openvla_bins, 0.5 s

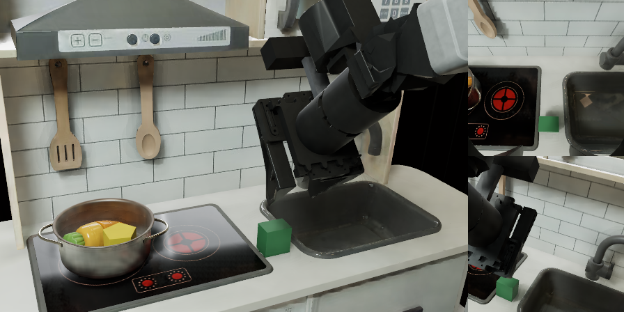R 72 46 625, -35 36 86, 90 -12 42, 57. Camera 384, 4 -92 -38

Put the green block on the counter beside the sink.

128 128 128 128 128 128 194
